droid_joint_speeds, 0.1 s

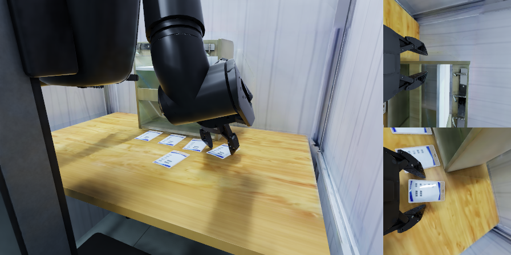R joints 18 -17 -2 -122 -71 61 -60, 322 -263 0, 38 -13 -91, -31 -95 0, 87. L joints 41 16 -13 -141 5 9 21, 387 176 245, 99 -2 -12, -2 -100 1, 55. Camera -373 -448 329, 87 39 -31, 41 -91 0

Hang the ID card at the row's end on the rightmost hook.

[0.01, -0.21, 0.17, 0.04, -0.16, -0.30, -0.07, 0.06, 0.00, 0.00, 0.00, 0.00, 0.00, 0.00, 0.00, 0.41]
